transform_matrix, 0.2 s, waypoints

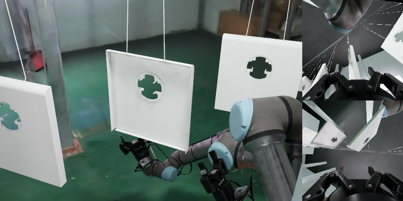R 865 -176 668, 17 33 93, -69 -63 36, 88. L 466 6 800, 56 -17 81, -13 -98 -11, 87. Camera 264 882 1495, 37 -80 -48, -90 -43 0
right matrix: -0.699 -0.693 0.174 0.865 0.704 -0.627 0.333 -0.176 -0.122 0.355 0.927 0.668; gripper: 0.088
left matrix: -0.816 -0.132 0.563 0.466 0.042 -0.985 -0.169 0.006 0.577 -0.114 0.809 0.800; gripper: 0.087

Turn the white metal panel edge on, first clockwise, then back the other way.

right matrix: -0.698 -0.695 0.173 0.865 0.705 -0.626 0.333 -0.176 -0.123 0.354 0.927 0.668; gripper: 0.087
left matrix: -0.814 -0.138 0.565 0.463 0.047 -0.984 -0.173 0.007 0.579 -0.114 0.807 0.801
